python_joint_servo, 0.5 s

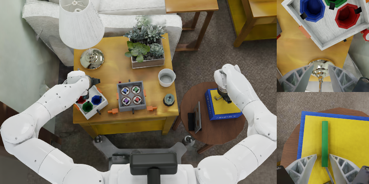R joints -27 -36 6 -68 161 -9 -68, 449 -434 103, 3 -24 -97, -99 -13 0, 30. L joints 3 -31 24 -92 53 -26 -39, 533 288 169, 42 3 -91, -8 100 0, 25. Camera -11 26 1423, 35 0 -94, -4 -100 -1
right.servo_j([-0.475, -0.625, 0.099, -1.186, 2.812, -0.156, -1.182])
right.gripper.move(0.030)
left.servo_j([0.048, -0.548, 0.424, -1.607, 0.925, -0.451, -0.683])
left.gripper.move(0.025)

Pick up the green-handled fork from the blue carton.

right.servo_j([-0.493, -0.622, 0.104, -1.189, 2.806, -0.153, -1.171])
right.gripper.move(0.000)
left.gripper.move(0.026)
